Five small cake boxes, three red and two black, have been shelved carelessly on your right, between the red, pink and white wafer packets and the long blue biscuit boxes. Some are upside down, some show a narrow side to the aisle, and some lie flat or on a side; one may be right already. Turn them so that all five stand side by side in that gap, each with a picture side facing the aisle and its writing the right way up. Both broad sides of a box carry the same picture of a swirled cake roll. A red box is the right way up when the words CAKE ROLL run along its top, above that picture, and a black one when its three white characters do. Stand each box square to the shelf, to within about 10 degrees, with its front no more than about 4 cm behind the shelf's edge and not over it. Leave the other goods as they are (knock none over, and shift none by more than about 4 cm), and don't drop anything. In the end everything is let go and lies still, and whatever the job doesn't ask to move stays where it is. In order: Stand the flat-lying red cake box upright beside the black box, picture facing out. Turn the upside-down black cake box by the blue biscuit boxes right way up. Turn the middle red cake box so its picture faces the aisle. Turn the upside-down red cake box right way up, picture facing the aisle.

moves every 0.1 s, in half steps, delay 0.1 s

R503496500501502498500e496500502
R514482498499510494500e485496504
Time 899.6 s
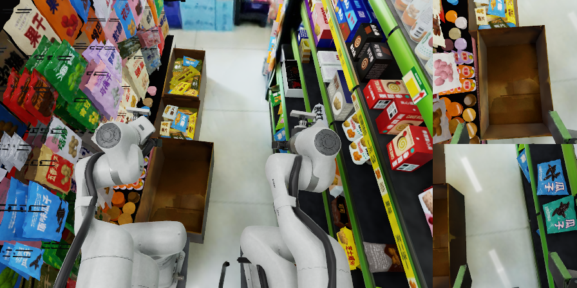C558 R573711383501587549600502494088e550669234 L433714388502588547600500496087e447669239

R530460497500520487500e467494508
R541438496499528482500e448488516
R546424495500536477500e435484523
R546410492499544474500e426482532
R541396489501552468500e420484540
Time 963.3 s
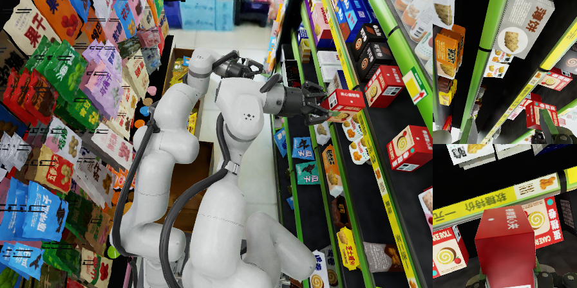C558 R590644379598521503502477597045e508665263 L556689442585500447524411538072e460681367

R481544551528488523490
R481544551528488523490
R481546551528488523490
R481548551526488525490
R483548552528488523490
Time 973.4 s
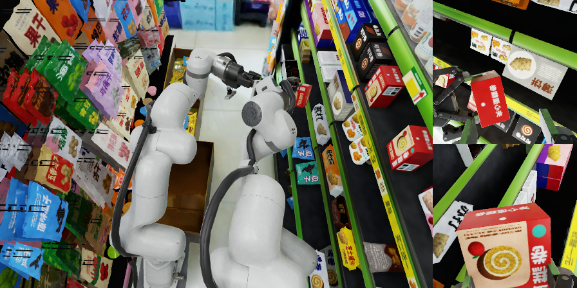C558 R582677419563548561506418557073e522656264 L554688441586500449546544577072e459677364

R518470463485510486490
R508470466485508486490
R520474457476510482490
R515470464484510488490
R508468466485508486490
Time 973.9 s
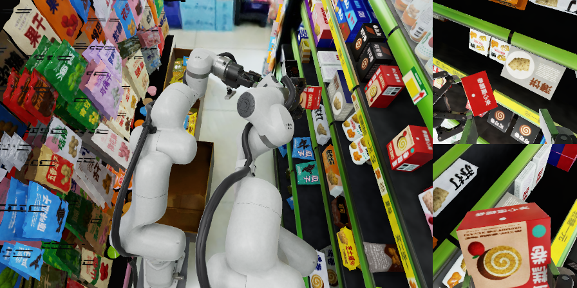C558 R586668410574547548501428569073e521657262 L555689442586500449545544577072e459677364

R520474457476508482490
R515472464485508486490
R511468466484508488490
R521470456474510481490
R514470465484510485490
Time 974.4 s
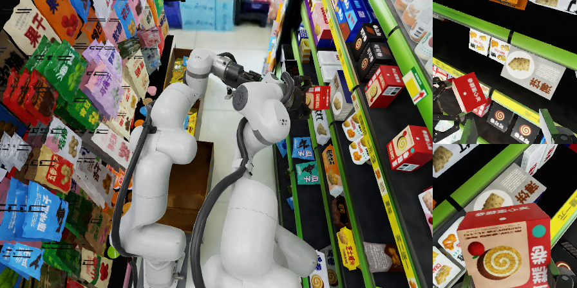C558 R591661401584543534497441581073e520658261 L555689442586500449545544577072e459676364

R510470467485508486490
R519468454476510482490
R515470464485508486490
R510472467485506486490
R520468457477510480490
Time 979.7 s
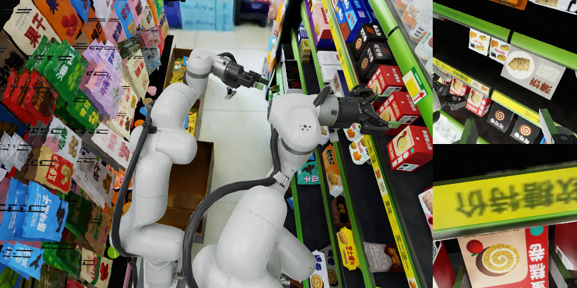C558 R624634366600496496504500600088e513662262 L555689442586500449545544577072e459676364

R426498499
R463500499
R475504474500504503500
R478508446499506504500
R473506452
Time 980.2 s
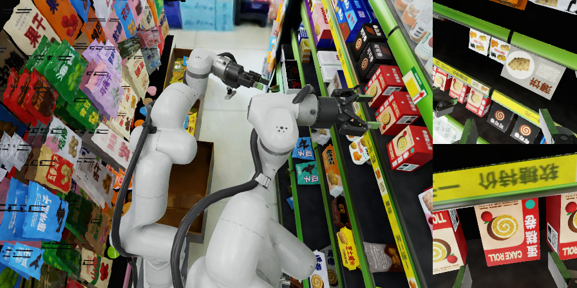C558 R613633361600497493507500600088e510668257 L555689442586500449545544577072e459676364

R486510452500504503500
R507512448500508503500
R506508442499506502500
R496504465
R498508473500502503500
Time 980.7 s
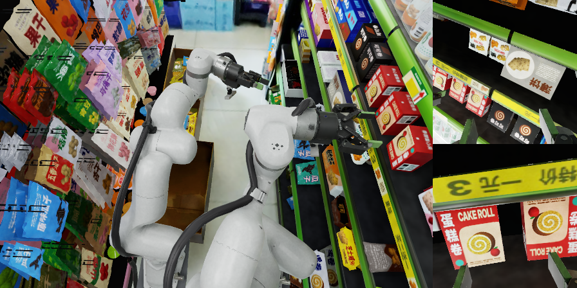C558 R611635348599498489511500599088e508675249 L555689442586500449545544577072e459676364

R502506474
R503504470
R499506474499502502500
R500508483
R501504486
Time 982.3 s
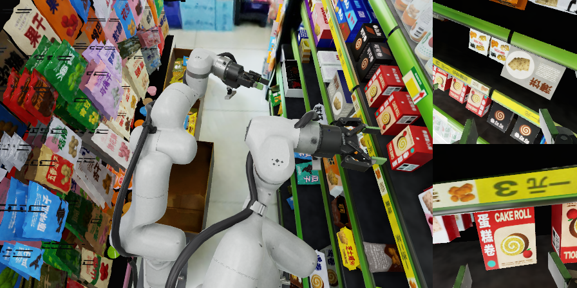C558 R611636339599500486514501599088e512680241 L555689442586500449545544577072e459676364

Re576470472
Re568474479
Re576472482
Re592468481
Re592472481
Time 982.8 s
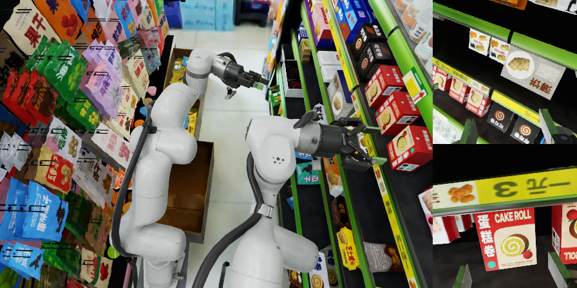C558 R612636339599500486514500599088e525675237 L555689442586500449545544577072e459676364

hold
hold
hold
hold
hold
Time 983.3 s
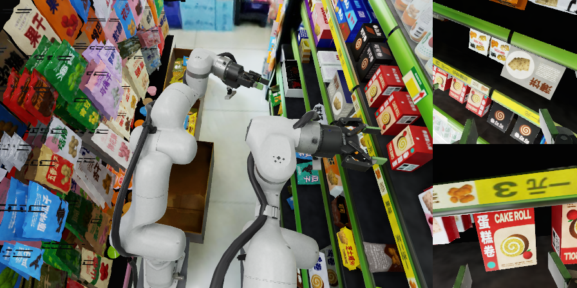C558 R611636339599499485515500599088e532673235 L555689442586500449545544577072e459676364

hold
hold
hold
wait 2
R525504496
R548506493500500503500
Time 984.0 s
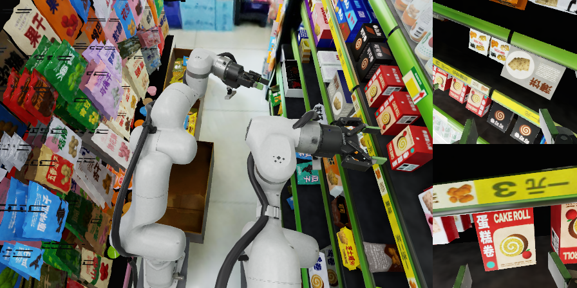C558 R613636339599500485515500599088e534672235 L555689442586500449545544577072e459676364

R540506497
R530500497
R528502496
R536502495
R528502496
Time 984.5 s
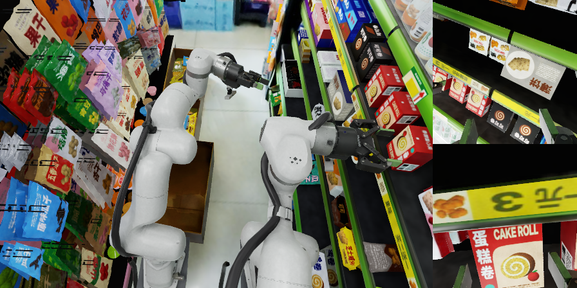C558 R623637337599501485515500599088e536672235 L555689442586500449545544577072e459676364

R518500496
R518502496
R517502498
R515502496
R515502496
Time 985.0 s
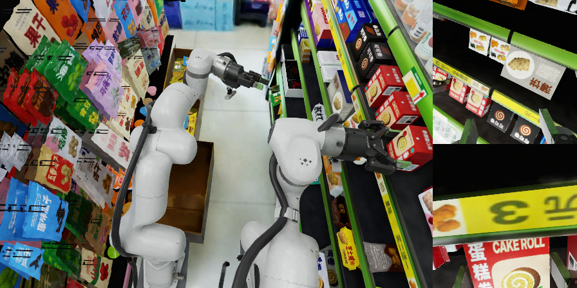C558 R627637337599501485515500599088e536672234 L555689442586500449545544577072e459676364

R511502498
R508502499501500498460
R506500499501500498460
R506500499500500500460
R503502500500500500460
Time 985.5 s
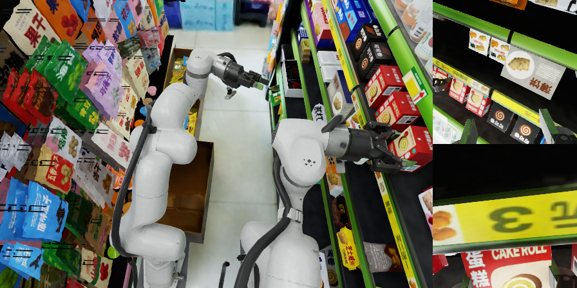C558 R629637336599500485515500599073e536672235 L555689442586500449545544577072e459676364

R502500501500500500460
R502500501500500500460
R488486503500500500460
R475472504
R450478507
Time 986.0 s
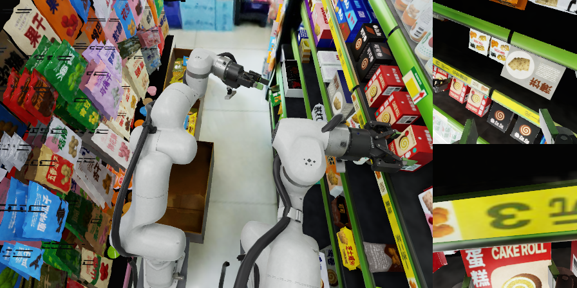C558 R627635337599500485515500599073e536672235 L555689442586500449545544577072e459676364

R442492507
R447502507
R472500501
R478500503
R475500504
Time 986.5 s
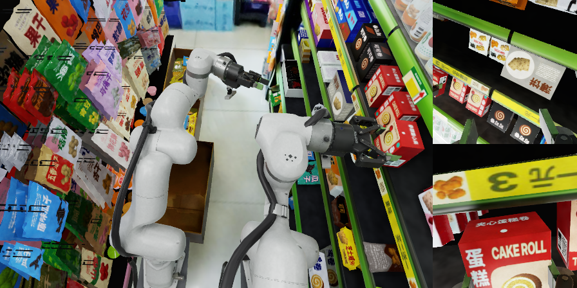C558 R617634338599500485515500599073e534671236 L555689442586500449545544577072e459676364

R469498504
R477498500
R483500502
R483500502
R483500502
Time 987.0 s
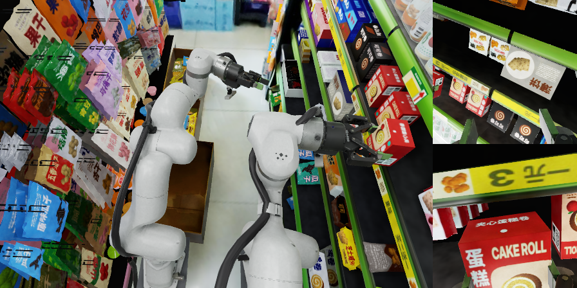C558 R611633339599500485515500599073e533671236 L555689442586500449545544577072e459676364

R483500500
R484500501
R490500500544500495490
R496500499587500488490
R500502500599500485490
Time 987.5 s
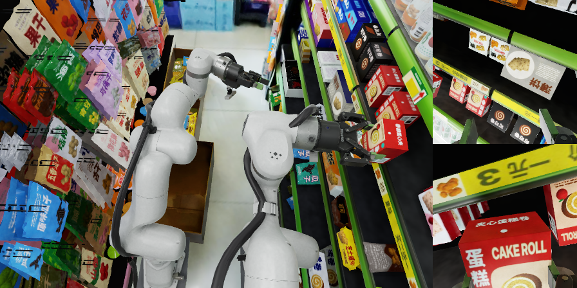C558 R609633339599501485514458590073e531672237 L555689442586500449545544577072e459676364

R500504500600500483490
R498504499600500483490
R498504499599500485490
R498502499601500486490
R498502499601500486490
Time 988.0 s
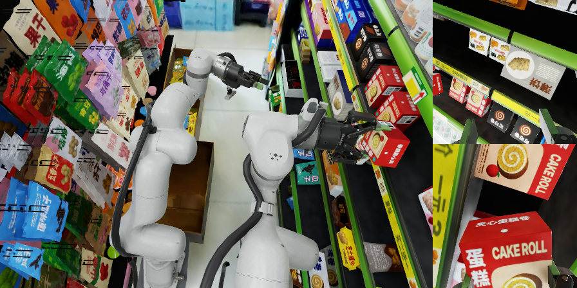C558 R609633339599500485504403524073e526673238 L555689442586500449545544577072e459676364

R497502500599502485490
R497502500599502485490
R499502502599500485490
R498500499599500485490
R498502499599500485490
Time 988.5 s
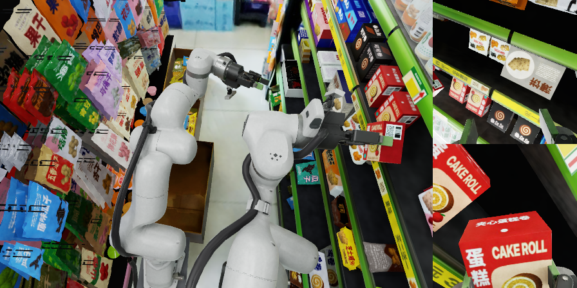C558 R609633339599501485490426434073e518676240 L555689442586500449545544577072e459676364

R497504500600502483490
R499504502600502483490
R498504499599500485490
R498502499554500491490
R497502498512500497490
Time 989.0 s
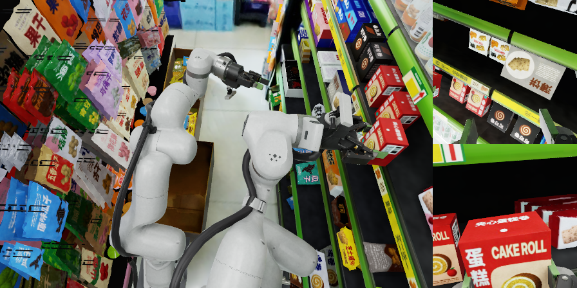C558 R609633339599500484484500401073e511678243 L555689442586500449545544577072e459676364

hold
hold
hold
R519502504499490504490
R538504509500480507490
R558504503501484506490
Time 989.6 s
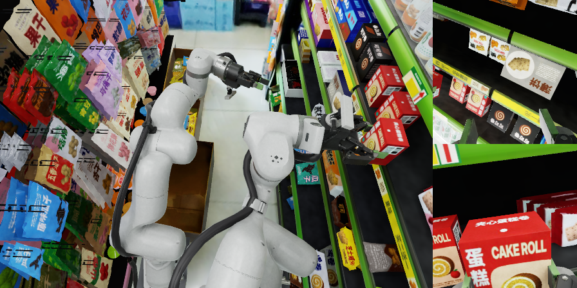C558 R613634340600503491491500400073e511679243 L555689442586500449545544577072e459676364

R555502497
R536502499
R530498503
R530498497
R534498498
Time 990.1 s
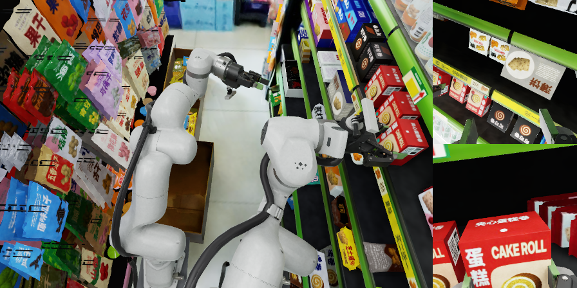C558 R623634339600503493493500400073e515677241 L555689442586500449545544577072e459676364

R527500500
R517498500
R513502500
R513506500
R514508501
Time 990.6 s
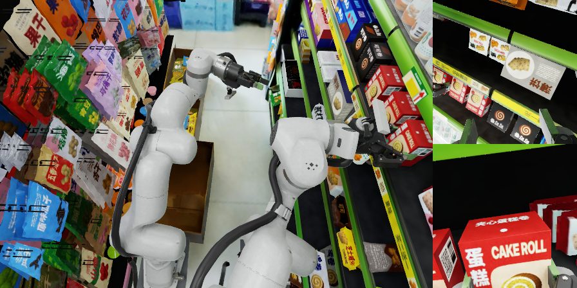C558 R628635339600503493493500400073e516675242 L555689442586500449545544577072e459676364

R514508501
R509504502
R503502500498500499515
R500502500498500499515
R500502500500500500515
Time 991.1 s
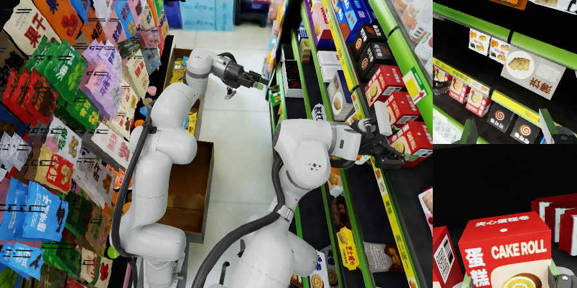C558 R629637339600503493493499400079e516675242 L555689442586500449545544577072e459676364

R500500500501500498508
hold
hold
hold
hold
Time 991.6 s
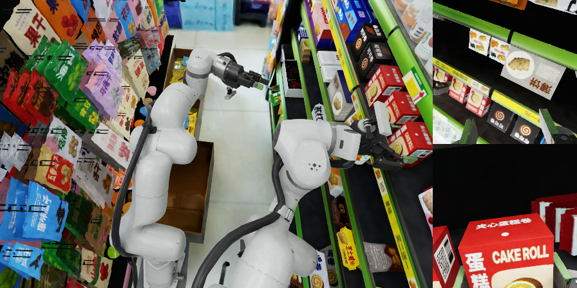C558 R629637339600503493493500400088e516675242 L555689442586500449545544577072e459676364

hold
hold
R470496500
R440492503
R444496501
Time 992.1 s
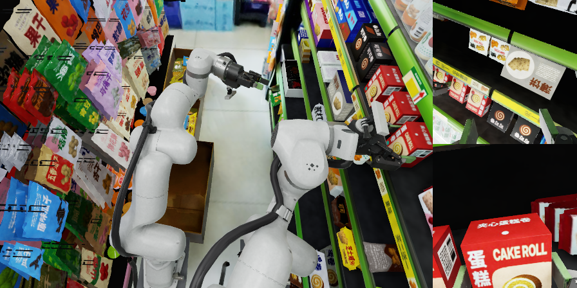C558 R624636340600501493493500400088e515677241 L555689442586500449545544577072e459676364

R453498499
R458496503
R446494502
R470498497
R482500501
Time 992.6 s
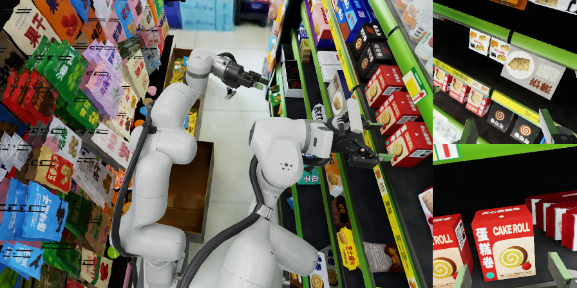C558 R613634340600502493493500400088e513680240 L555689442586500449545544577072e459676364

R479500502
R473498502
R477498500
R483498500
R483500500
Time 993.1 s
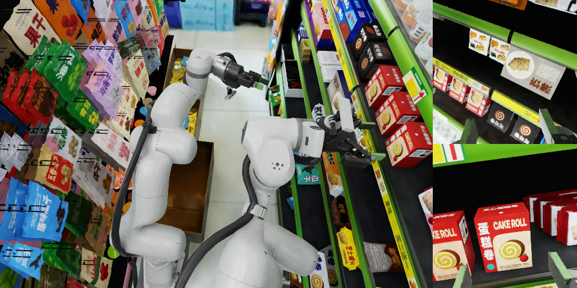C558 R608634340600502493493500400088e513681239 L555689442586500449545544577072e459676364

R483500500
R484500501
R487500500
R493500500
hold
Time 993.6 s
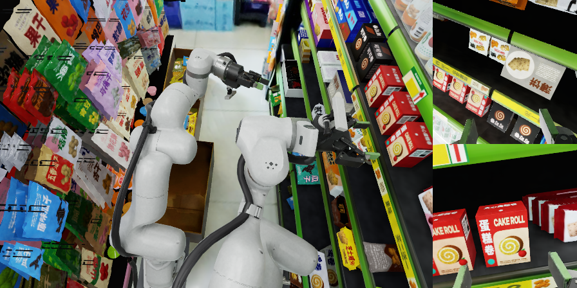C558 R605634341600502493493500400088e512682239 L555689442586500449545544577072e459676364

hold
hold
hold
hold
hold
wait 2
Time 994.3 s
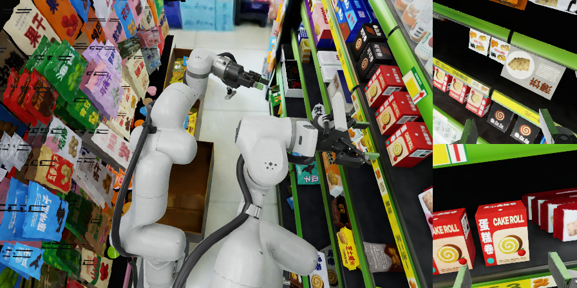C558 R605634340600502493493500400088e513682239 L555689442586500449545544577072e459676364

hold
hold
hold
hold
hold
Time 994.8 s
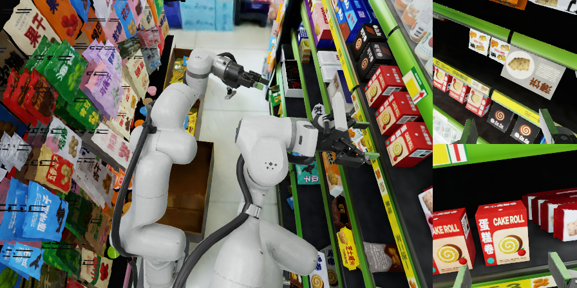C558 R605634341600502493493500400088e513682239 L555689442586500449545544577072e459676364

done
